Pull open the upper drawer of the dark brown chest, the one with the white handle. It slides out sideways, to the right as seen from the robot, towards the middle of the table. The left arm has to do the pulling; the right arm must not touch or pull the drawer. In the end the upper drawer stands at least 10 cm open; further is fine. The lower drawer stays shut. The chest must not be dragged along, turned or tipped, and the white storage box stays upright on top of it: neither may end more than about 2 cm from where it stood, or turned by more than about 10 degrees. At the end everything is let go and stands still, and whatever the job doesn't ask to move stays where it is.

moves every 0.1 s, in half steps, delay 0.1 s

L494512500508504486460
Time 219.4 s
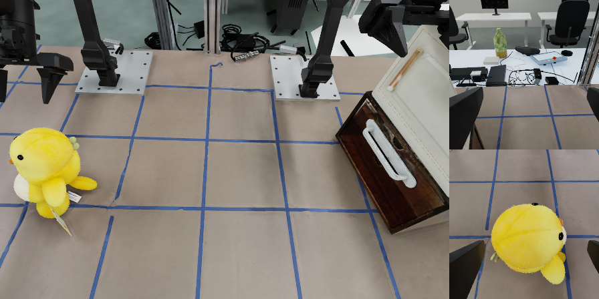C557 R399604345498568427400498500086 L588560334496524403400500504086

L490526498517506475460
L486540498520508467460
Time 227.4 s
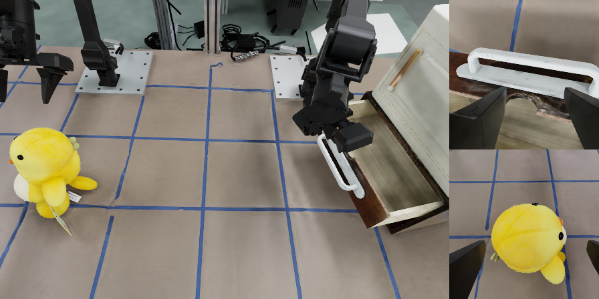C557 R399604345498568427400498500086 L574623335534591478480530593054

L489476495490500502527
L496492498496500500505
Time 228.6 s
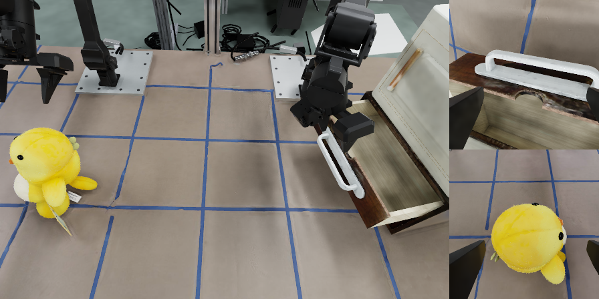C557 R399604345498568427400498500086 L571619334533590472480536591086

hold
hold
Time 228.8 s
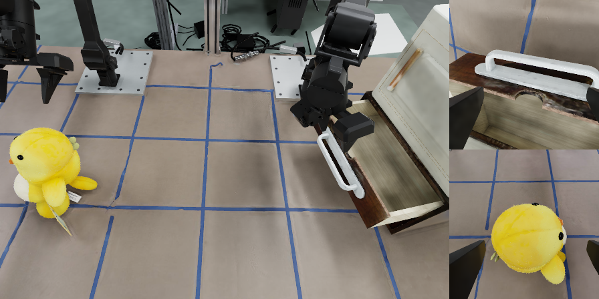C557 R399604345498568427400498500086 L571619334533590472480536591086

hold
hold
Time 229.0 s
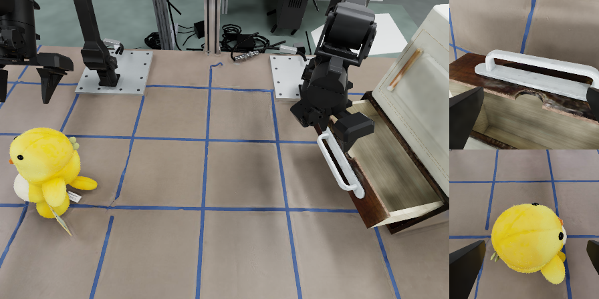C557 R399604345498568427400498500086 L571619334533590472480536591086

done
